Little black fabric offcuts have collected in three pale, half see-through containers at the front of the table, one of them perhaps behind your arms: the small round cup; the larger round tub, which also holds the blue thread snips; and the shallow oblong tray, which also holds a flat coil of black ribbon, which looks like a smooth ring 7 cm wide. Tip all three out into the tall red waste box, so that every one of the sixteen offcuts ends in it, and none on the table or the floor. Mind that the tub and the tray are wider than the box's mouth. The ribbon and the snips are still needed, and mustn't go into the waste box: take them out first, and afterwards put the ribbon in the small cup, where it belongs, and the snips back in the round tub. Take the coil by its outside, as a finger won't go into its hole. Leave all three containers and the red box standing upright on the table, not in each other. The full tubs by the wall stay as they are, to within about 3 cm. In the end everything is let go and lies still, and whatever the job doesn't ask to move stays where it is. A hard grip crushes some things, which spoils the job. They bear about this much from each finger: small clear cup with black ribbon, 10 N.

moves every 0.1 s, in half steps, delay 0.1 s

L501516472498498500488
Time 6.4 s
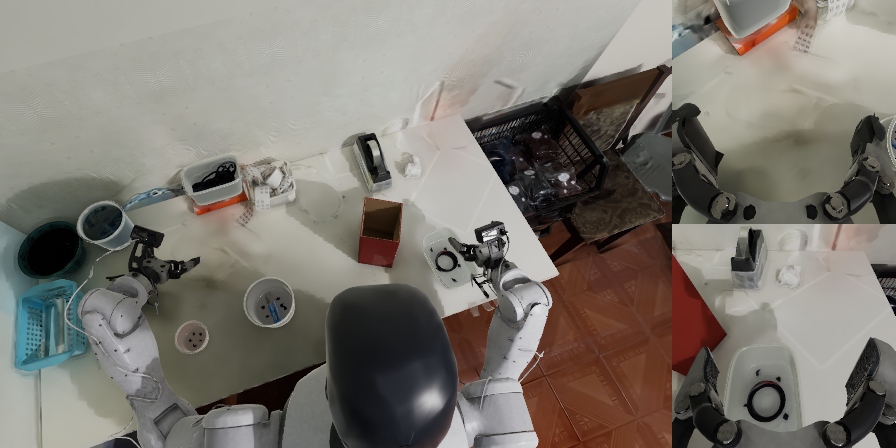C565 R590753363467529590594499535121e591778242 L391749346522559578596500472120e402755233

L502534445496496501488
L504558407491496503492e520508398
L504570385489494502500e529502371
L503582370485492503500
L505580371485492503500
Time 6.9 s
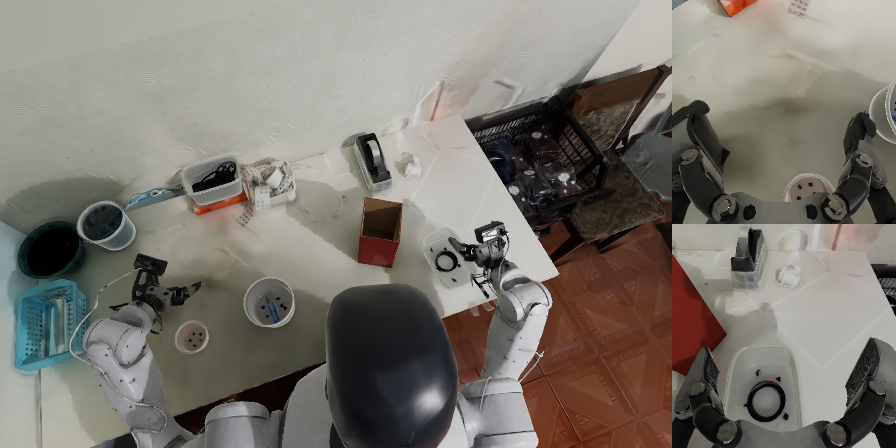C565 R590753363467529590594499535121e591778242 L392762324518564575597500476109e409756214

L502576372487492502500e568488378
L502576372487492502500e571470376
L501566391487494502500
L503550415489494502500
L502524456e525478460
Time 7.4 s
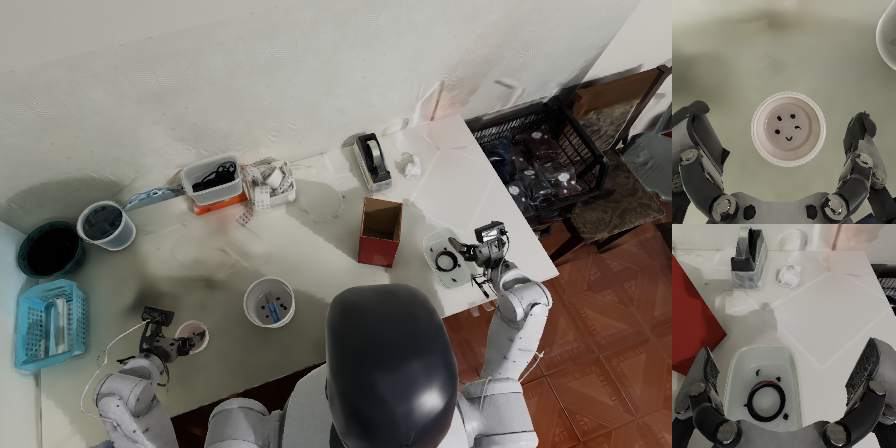C565 R590753363467529590594499535121e591778242 L392778296512571569598500482109e424754191

L502508486e502480476
hold
hold
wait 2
L502516500
L504532503
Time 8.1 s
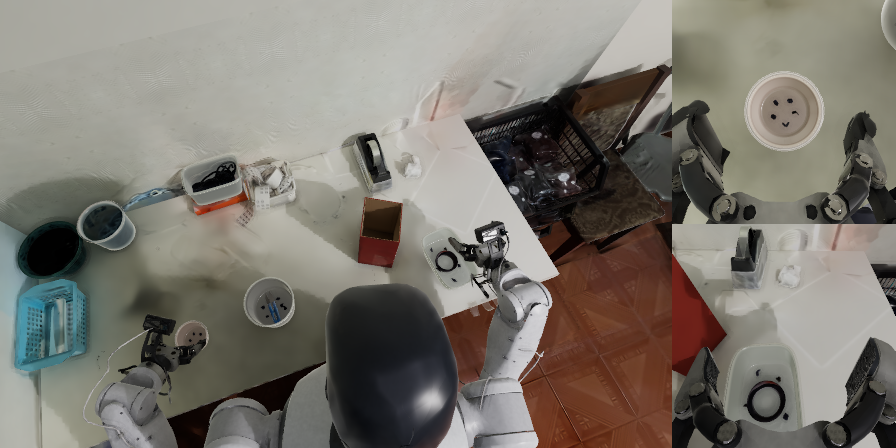C565 R590753363467529590594499535121e591778242 L392780295511572569598501482109e427753187

L505554509
L505566515e511512508
L508552514e500498500
L505534505
L502514502
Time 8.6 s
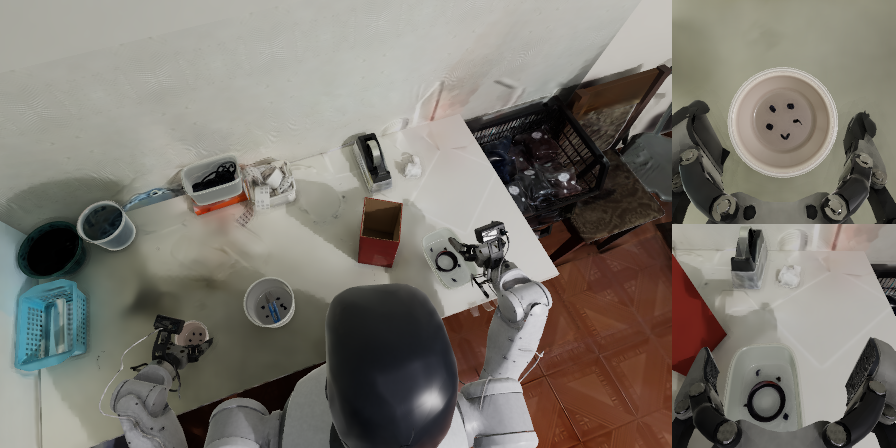C565 R590753363467529590594499535121e591778242 L393792297512571569598501483109e429755188

L500504502
hold
hold
L500500500502502498495
L500500500502502498495
L498500500500500500495
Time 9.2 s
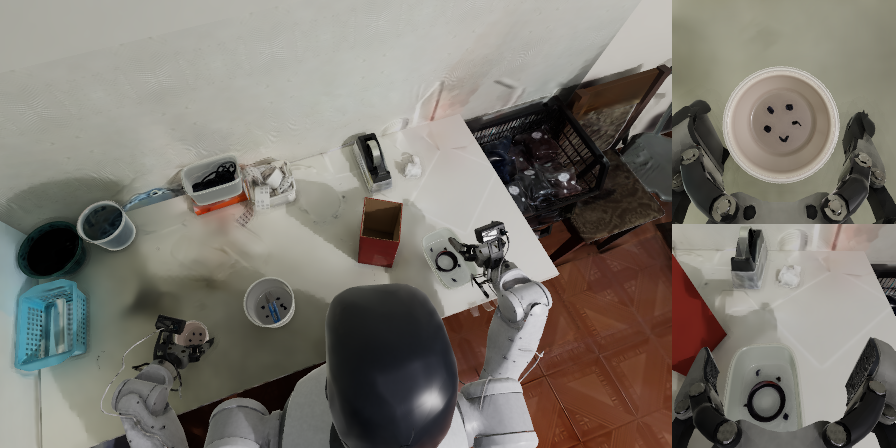C565 R590753363467529590594499535121e591778242 L394793297513571569598500482105e429755188

L498500500500500500495
L500500500500500500495
L500500500500500500495
L500500500500500500495
L500500500500500500495
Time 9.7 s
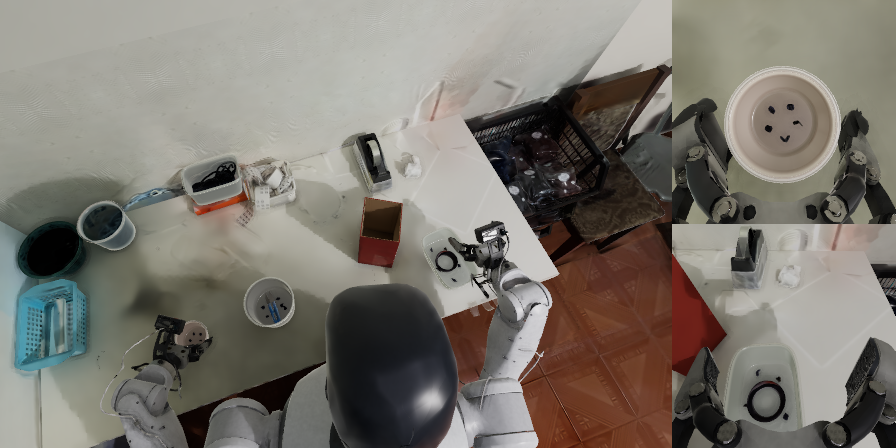C565 R590753363467529590594499535121e591778242 L393793297513571569598500482098e429755189

L500500500500500500495
hold
hold
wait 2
L500480500
L500460500
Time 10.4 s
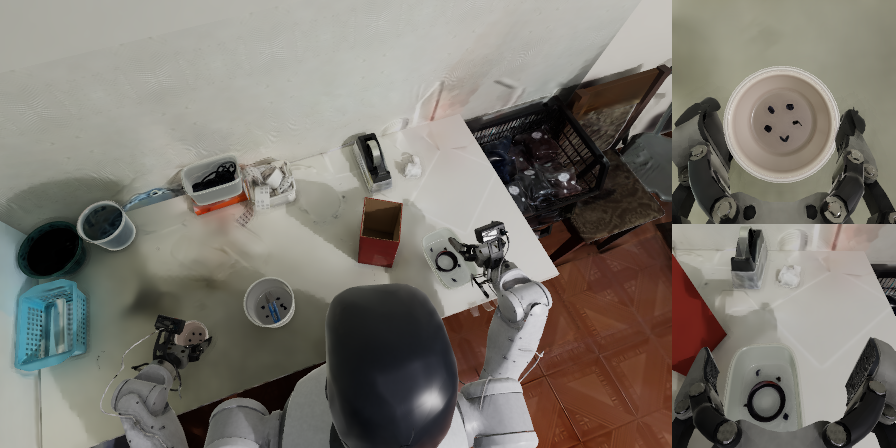C565 R590753363467529590594499535121e591778242 L394792297513571569598499482095e428754188

L500450500
L498452498e471466483
L498470498e478474486
L500490498
hold
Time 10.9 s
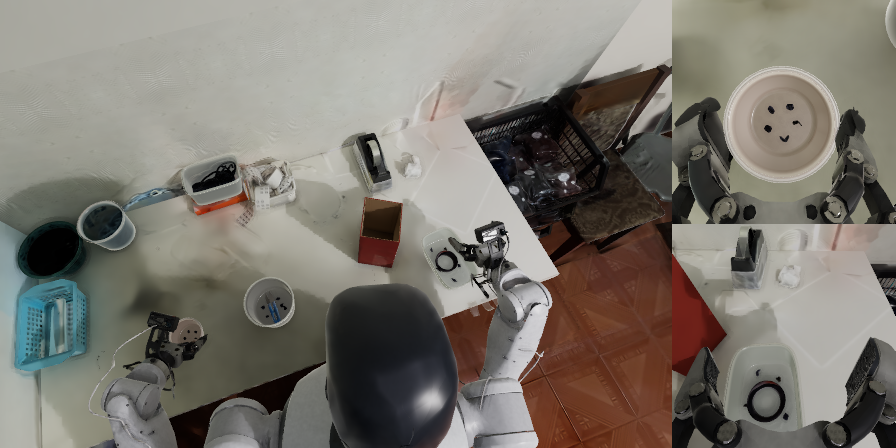C565 R590753363467529590594499535121e591778242 L393783297512571569598500482095e422749186

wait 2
L521484510495512505500
L541468520492524513500
L569446537488540520500
L588434544486550522500
L595426549488556522500
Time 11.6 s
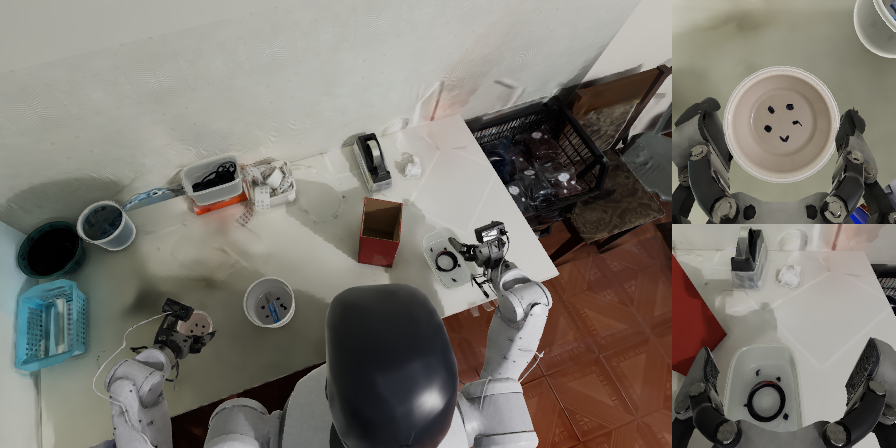C565 R590753363467529590594499535121e591778242 L406773303520578559590508458095e409740193

L595430549488556522500e375398587
L596436552490556521500e384380605
L598444552491556517500
L598450556494556513500
L599452560496556513500
